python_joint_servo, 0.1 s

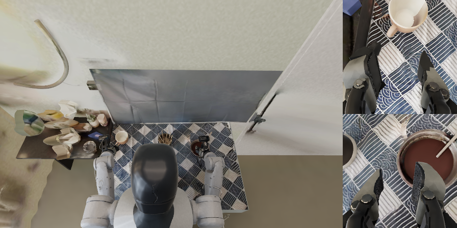R joints -86 -78 104 -118 -60 -8 69, 458 -286 178, 74 23 -64, 14 -97 -20, 36. L joints 86 -88 -101 -124 81 3 -71, 451 321 209, 75 7 -66, 17 -98 9, 41. Camera -105 -49 1424, 56 -3 -82, -1 -100 3
right.servo_j([-1.496, -1.355, 1.817, -2.063, -1.039, -0.143, 1.206])
right.gripper.move(0.036)
left.servo_j([1.499, -1.533, -1.764, -2.172, 1.406, 0.054, -1.247])
left.gripper.move(0.041)

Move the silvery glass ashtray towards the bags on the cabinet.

right.servo_j([-1.448, -1.324, 1.887, -1.965, -0.942, -0.166, 1.251])
right.gripper.move(0.035)
left.servo_j([1.452, -1.540, -1.825, -2.139, 1.430, 0.126, -1.303])
left.gripper.move(0.040)
